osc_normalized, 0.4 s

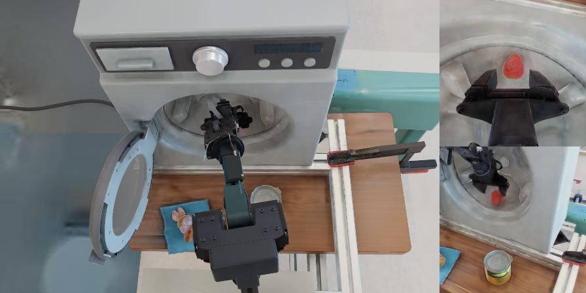R 396 71 163, 51 7 -86, -17 98 -2, 48. Camera 0 -1 923, 41 10 -91, 5 -99 -9

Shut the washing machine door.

[-0.249, 0.011, 0.089, 0.026, -0.032, 0.025, -0.59]
